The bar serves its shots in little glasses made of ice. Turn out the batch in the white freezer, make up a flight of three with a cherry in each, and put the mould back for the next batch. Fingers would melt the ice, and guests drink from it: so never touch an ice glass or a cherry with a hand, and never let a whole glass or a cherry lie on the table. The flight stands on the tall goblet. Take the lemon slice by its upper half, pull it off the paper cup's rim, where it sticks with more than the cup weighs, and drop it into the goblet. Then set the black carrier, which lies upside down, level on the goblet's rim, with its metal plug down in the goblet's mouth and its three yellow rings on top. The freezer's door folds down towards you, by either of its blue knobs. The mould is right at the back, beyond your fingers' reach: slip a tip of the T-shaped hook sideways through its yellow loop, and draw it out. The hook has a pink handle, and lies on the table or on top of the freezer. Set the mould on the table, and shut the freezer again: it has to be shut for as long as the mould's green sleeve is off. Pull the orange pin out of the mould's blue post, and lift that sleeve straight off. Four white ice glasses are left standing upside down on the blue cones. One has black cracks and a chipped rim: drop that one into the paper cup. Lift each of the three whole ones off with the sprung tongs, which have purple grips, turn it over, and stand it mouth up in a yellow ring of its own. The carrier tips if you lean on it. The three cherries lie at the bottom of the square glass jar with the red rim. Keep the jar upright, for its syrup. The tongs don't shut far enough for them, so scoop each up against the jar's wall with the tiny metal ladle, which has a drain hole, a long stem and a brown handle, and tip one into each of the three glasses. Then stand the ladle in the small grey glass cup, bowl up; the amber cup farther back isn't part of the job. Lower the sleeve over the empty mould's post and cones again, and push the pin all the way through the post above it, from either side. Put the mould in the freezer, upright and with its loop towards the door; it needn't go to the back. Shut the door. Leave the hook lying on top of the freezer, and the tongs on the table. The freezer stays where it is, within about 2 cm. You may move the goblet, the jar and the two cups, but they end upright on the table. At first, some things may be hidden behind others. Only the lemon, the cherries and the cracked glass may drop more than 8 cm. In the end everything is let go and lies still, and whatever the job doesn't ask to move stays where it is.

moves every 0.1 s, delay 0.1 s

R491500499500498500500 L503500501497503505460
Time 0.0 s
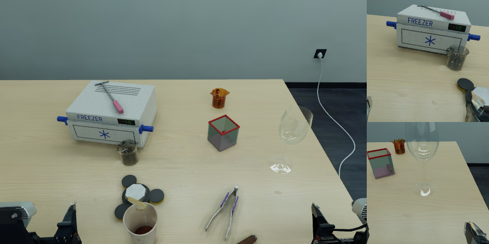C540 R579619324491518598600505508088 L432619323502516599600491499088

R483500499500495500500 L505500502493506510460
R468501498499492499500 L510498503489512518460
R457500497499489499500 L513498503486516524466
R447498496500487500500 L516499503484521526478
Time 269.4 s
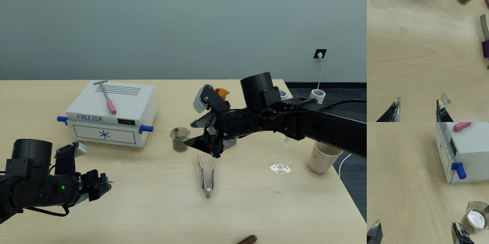C540 R503607364416548523527501596064 L459628337548571551587454482033

L555511460505526514500
L555512462506525514500
L556513464506525515500
L557512467507525515500
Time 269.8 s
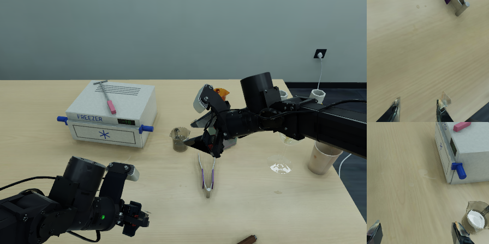C540 R503607364416548523527501596064 L482633322551577538581472448033

L558512472507525514500
L559512475508525514500
L555512478508523513500
L551512481508521513500
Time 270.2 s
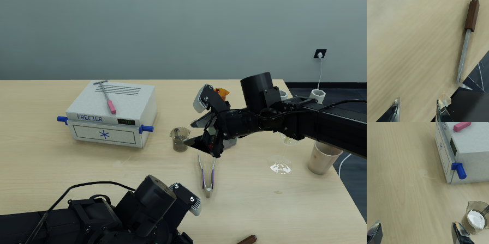C540 R503607364416548523527501596064 L506637312548584526561490421033

L536509488506515510500
L522508493504510508500
L509504497502505504500
L503502497500502501500
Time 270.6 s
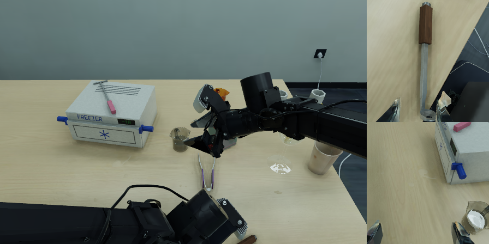C540 R503607364416548523527501596064 L518640308544587524548500412033

hold
hold
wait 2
L502506501499500500489
L505512502499500500489
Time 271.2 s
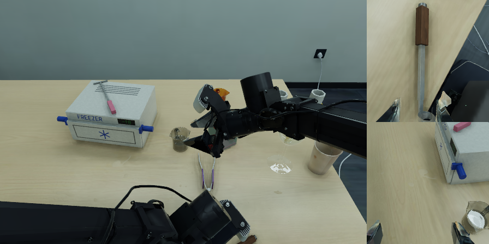C540 R503607364416548523527501596064 L518640308544587523547500412032

L508516504499500500493
L509516505
L508513505
L507509505
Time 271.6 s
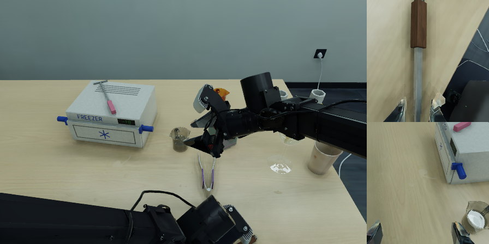C540 R503607364416548523527501596064 L520647309543588522547499412024

L506507505
L506507504
L504504503
L502501502
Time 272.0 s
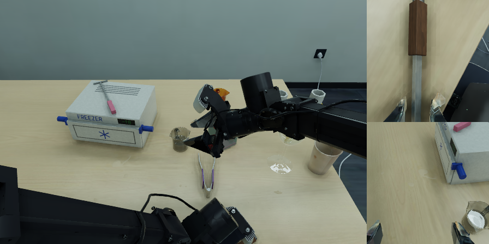C540 R503607364416548523527501596064 L522650310543587522547499412024

L501499502
L501499502
hold
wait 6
L500500500500500499477
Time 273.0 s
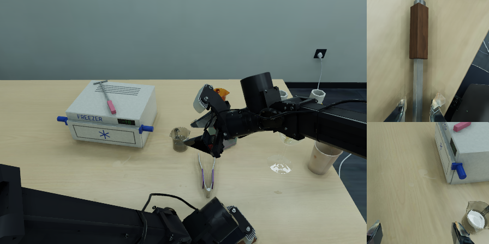C540 R503607364416548523527501596064 L522650311544587522547499412024

L500500500500500499477
L500500500500500500489
L499501499500500500494
L499501499500500500494
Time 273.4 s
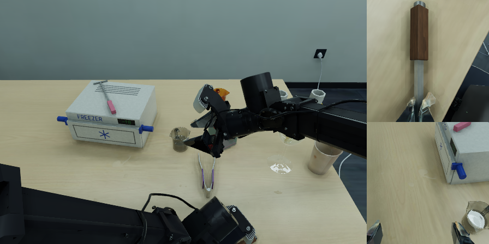C540 R503607364416548523527501596064 L523650311545587523547499412007

L499501499500500500494
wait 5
R500496499496505501469 L499493502
R500492498491509502469 L499485504
R504487498483518503481 L498477507501500501494
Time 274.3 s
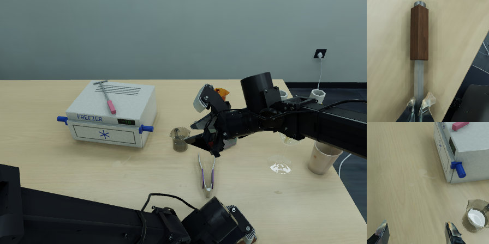C540 R504606364417549526532506594037 L522648311544587522547499412007

R505484496477524504500 L500471509
R507484496473529504500 L494470516510500504494
R509485496472531503500 L488470523518499508494
R510487495471531503500 L482469531527497512494
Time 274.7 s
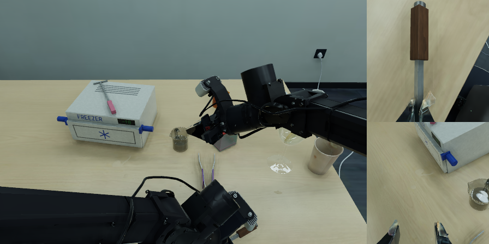C540 R505600363425556535559533574034 L520638317540586531547510412007

R512489493471531504500 L480467535531497514494
R513491492470531504500 L478466537534496514494
R514492491470531503500 L478464538534496514494
R515495489471531503500 L479462539535496514494
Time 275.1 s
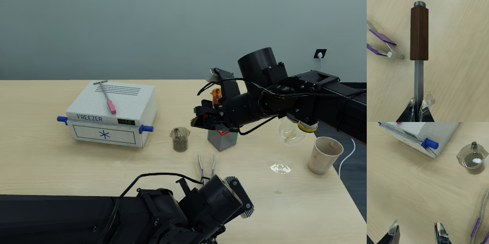C540 R509594360437567540578555531034 L513626329524573564544550425007

R516501488470531503500 L478461539536495514494
R516506488470531502500 L478460538535495513494
R516507488470531502500 L478460536534494513494
R515510487470531502500 L483466528527495509494
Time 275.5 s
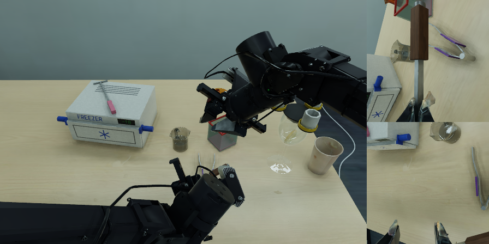C540 R514594356449578535578560480034 L505615341510544589532583455007

R515513486469531502500 L487472520520495506494
R514515487470530502500 L495484510510498503494
R513515487471529503500 L501494503503501501494
R509513490476523502500 L502500500
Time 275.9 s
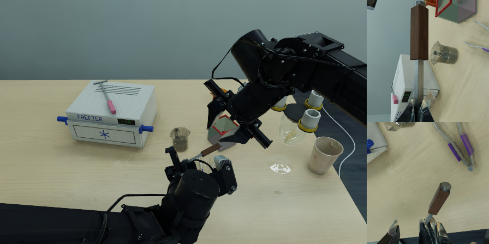C540 R518598352457588522560546435034 L502609346506530595527591469007

R506509492482517502500
R504506496491510500500
R504503499498504498500 L500498501
R503501501 L500498501
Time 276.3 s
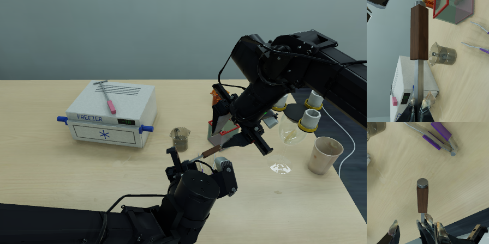C540 R519599350458590515549536421034 L503609345507531595526591468007

R503501501
R503501501 L500498500
R503502500 L500498500
R502502500
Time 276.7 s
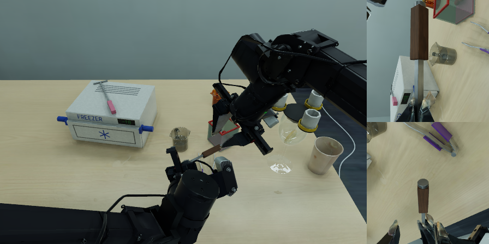C540 R519599351458590516549537421034 L502609345507531595527591469007

R502502500
R503502500
R503502500
R503502500
R503502500
R502502500
R502502500
R503502500
R503502500
R503502500
R502502500
R502503500
R502502500
R502502499
R502502499
R502502500
R502502500
R502502499
R502502499
R502502500
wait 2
R498509501499501498500
R495516502498502498500
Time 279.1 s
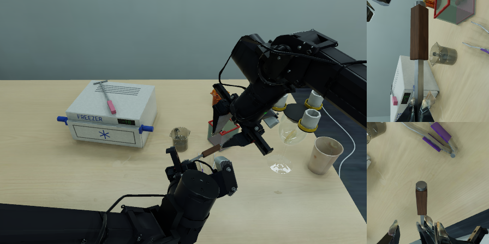C540 R519600351459590516549536421034 L502609345507531595527591469007

R493523504498502498500
R491525505498502498500
R491522505
R493519505
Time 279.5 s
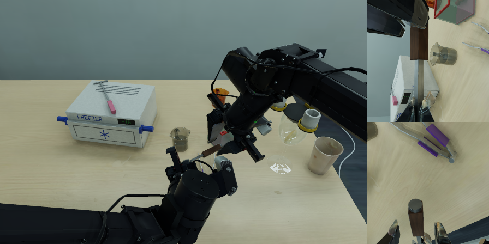C540 R516609352462591514549532419034 L502609345507531595527591469007

R496510503
R499504502
hold
hold
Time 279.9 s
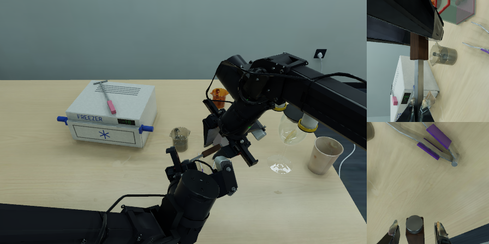C540 R515611353462591514549533419034 L502609345507531595527591469007

R500501500500501500466
R500501500500501500466
R500501500501500500480
R500500500501500500489
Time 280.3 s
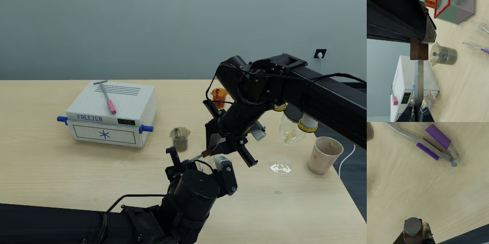C540 R515612353462591514548533419012 L502609345507531595527591469007

R500500500501500500489
R501499500500500500489
hold
hold
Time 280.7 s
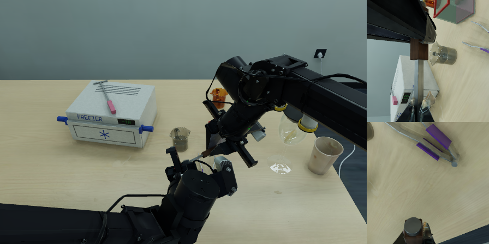C540 R515611353462591514548533419012 L502609345507531595527591469007

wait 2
L501500500500500500540
L501500500500500500540
L500501500500500501540
L499503500500500502540
L499503500499500502536
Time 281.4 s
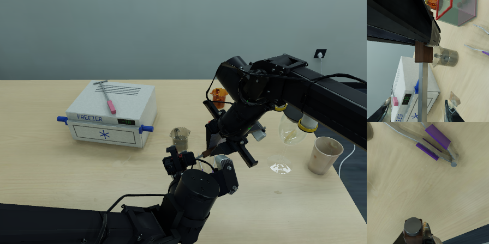C540 R515611352462591514548533419012 L503608346507529595529591470062

L498504500499500502522
L498505499499500502508
L498504499
L498504500
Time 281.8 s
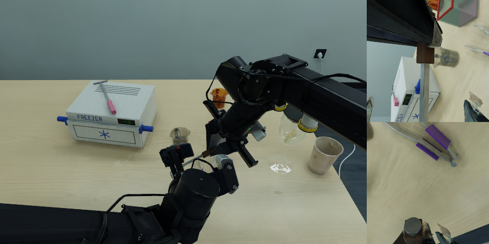C540 R515611352462591514548533419012 L503608346507529595529591470084

L498505500
L498505499
L498504499
L498505499
L498502491
L497500483
L494498475498501501500
L491498473497502499500
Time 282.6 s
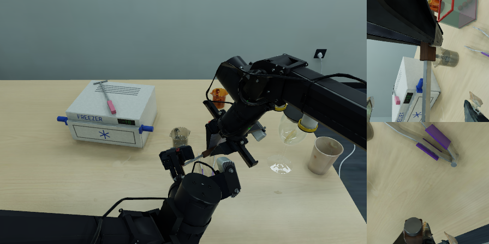C540 R515611352462591514548533419012 L503606340509529595529591470084

R503497508504500495490 L488499490494506493500
R506494515508499489490 L485502508491511487500
R512490527515498480490 L486505517490514484500
R516487534519496474490 L490504517490515483500
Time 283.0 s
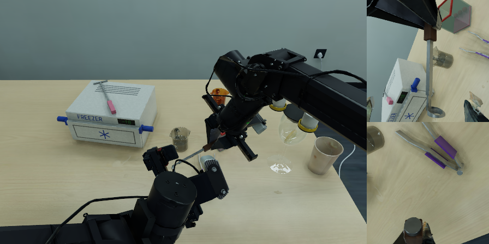C540 R517608358472593524552536423012 L497603341523533592541582460084

R521484540521496469490 L493504515490516483500
R523484542522496467490 L492503514491516483500
R524484542522496466490 L492503513491516483500
R523482543522496467490 L493502513491516482500
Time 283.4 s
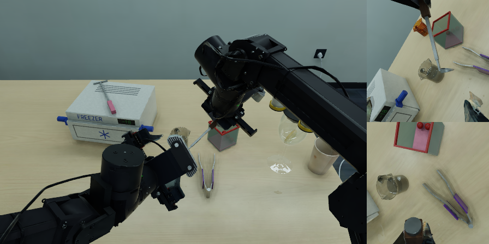C540 R523602375504586550569534436012 L491603348545533583551567446084

R523479544523496467490 L493502513490516482500
R522477545524496467490 L493502513490516482500
R520474545525497468490 L492502514490517481500
R519471544525498469490 L492499514490517480500
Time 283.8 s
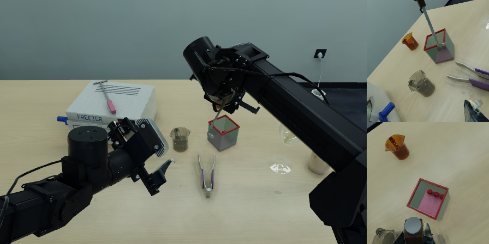C540 R530598391530562572584519449012 L487602355566527570554547431084

R517475536522499475490 L491498514490518480500
R515483528519500481490 L490497514490517480500
R511495516512502489490 L490496513490518480500
R506502507508502496490 L490495512491518479500
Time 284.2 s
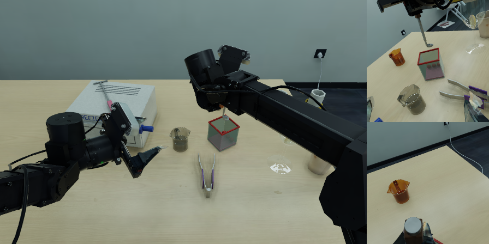C540 R535595402540537584589507455012 L481601363583514554550525417084

R501503501503501499490 L490496511491517481500
R496503499500498500490 L490496510492516482500
R497499499 L492496507493514486500
R498498500 L492498504494511489500
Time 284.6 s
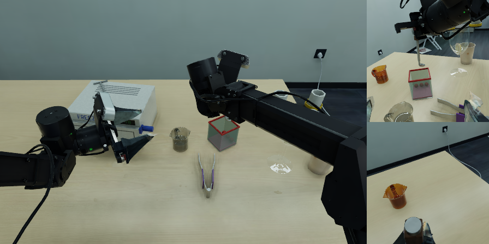C540 R535598403540536584589506455012 L477599369592497538538508408084

R499495500 L496501502495506494500
R500495500 L498505501495502497500
R500495500 L500505500495501500500
R500494500 L500506500496500500500
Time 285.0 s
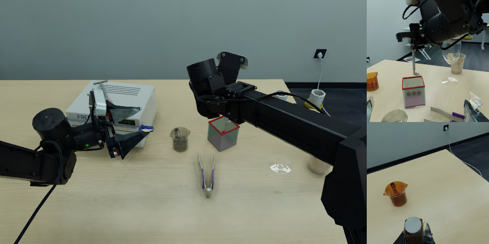C540 R535599403540536584589506455012 L476598369594492534534503406084

R500495500 L500506500497500500500
R500495500 L500504499
R499494500 L500505500
R500495500 L500506500
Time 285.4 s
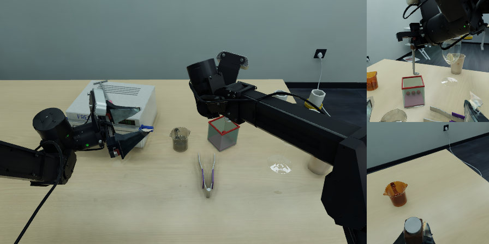C540 R535599403540536584589506455012 L476598369594492534534503406084

R500495500 L499506500
R500494500 L499506500
R500495500 L500506500
R500495500 L500506500
R500495500 L500506500
R500494500 L499506500
R500495500 L499506500
R500495500 L500505500
R500496500 L500505500
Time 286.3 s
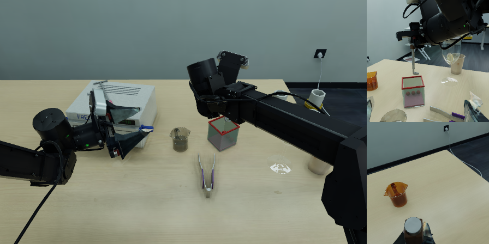C540 R535598403540536584589506455012 L476598369594492534534503406084

R500496500 L500505500
R500496500 L500505500
R500496500 L500505500
R500496500 L499504500
R500496500 L500503500
R500496500
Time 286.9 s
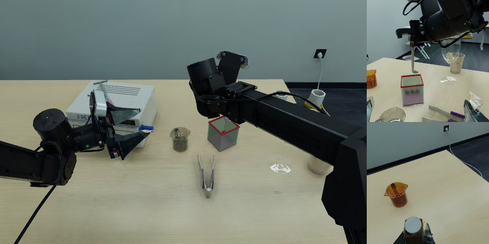C540 R535598403540536585589506455012 L476599369594493534534501406084

R500498500
hold
hold
hold
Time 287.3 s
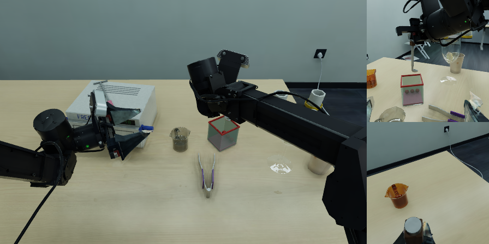C540 R535597403540535585589507455012 L476599369594493534534501406084

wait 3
R500510500
R500519500500500501490
R500534501500500502490
R501542502501500503490
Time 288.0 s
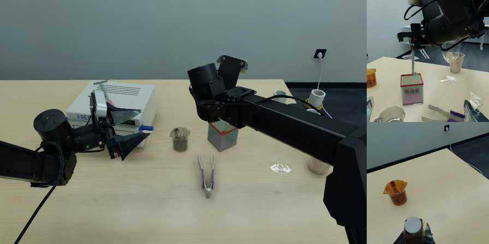C540 R535604402539536585590507456012 L476599369594493534534501406084

R501542500502500502490
R500538499
R500529500
R500522500
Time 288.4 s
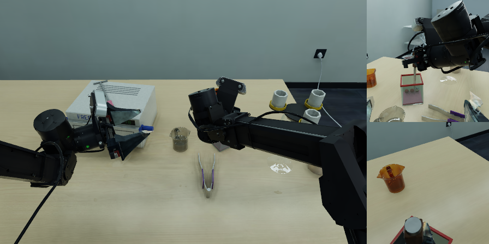C540 R535616401538535585590509457012 L476599369594493534534501406084

R500517501
R500516501
R504513503
R508509505
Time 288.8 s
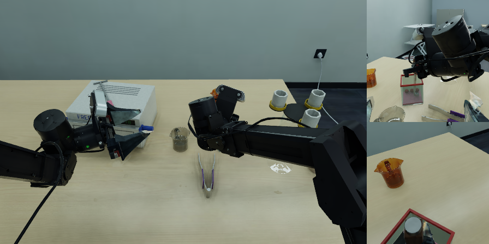C540 R535621401538535586590510457012 L476599369594493534534501406084

R511507506
R511506505
R509506504
R510504503
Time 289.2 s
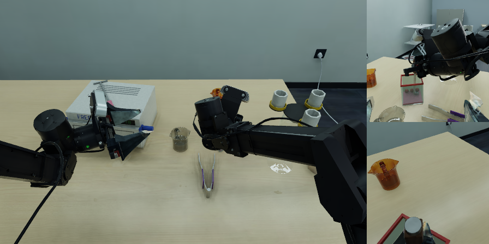C540 R538622403538535586590510456012 L476599369594493534534501406084

R506500503499501498490
R501497503498500497490
R496493503497500495490
R493493503496501494490
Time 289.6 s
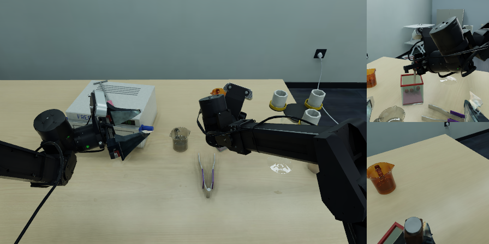C540 R540620405539535585590508456012 L476599369594493534534501406084

R489492502495501492490
R486492502494501491490
R489484501494501491490
R493477500494502492490
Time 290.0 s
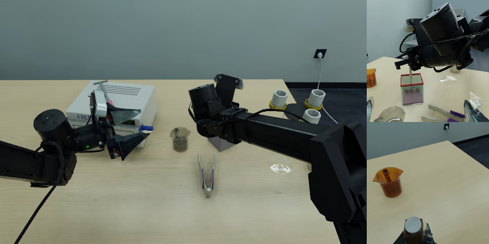C540 R535614406541535584590500457012 L476599369594493534534501406084

R498467499496502493490
R501463498496502494490
R502470498496501495490
R502481497496501496490
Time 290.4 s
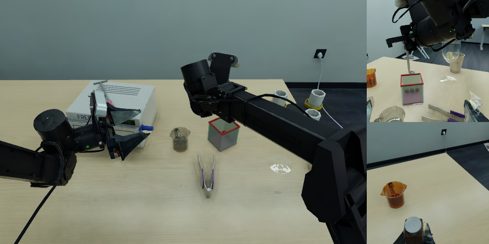C540 R533596407543534584590495456012 L476599369594493534534501406084

R501497498496501496490
R501506499497501497490
R501507499498501497490
R501506499
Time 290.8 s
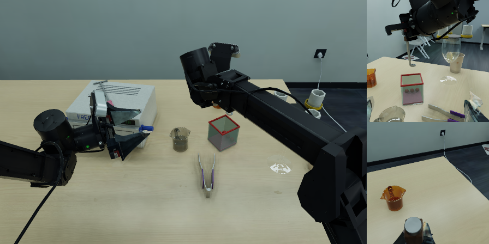C540 R533594407543535583590492456012 L476599369594493534534501406084

R501505500
R501504500
R502503500
R501504500
R501504500
R501504500
R501504500
R501504500
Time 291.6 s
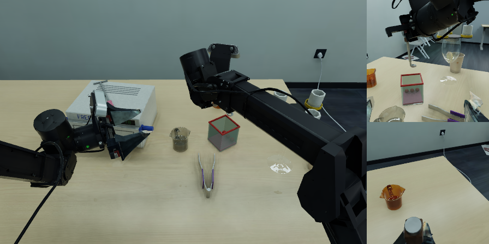C540 R533595407544535583590491456011 L476599369594493534534501406084

R501503500
hold
hold
hold
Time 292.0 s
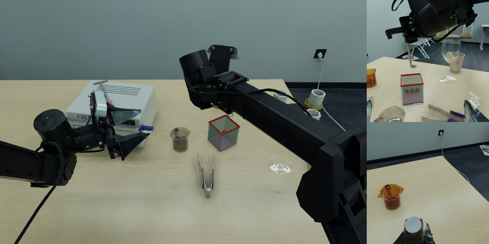C540 R533596407545535582589490456011 L476599369594493534534501406084

R500502499503502506490
R500503498506504512490
R500520498507502513490
R501533498507498512490
R500538500506493510490
